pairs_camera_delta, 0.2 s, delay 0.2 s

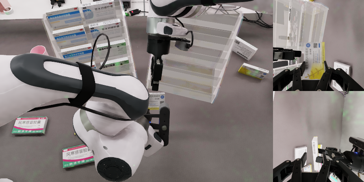R 64 -19 688, -6 94 33, -3 32 -95, 50. L 35 42 699, 22 -32 92, 2 95 32, 56. Camera 799, -4 -52 -86

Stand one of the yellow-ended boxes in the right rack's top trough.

R: position x=+0 y=+0 z=+0 rotation rx=+0.0 ry=-0.1 rz=+0.0 grip=+1 | L: position x=+1 y=-21 z=-7 rotation rx=+0.1 ry=+3.1 rz=+1.1 grip=-1
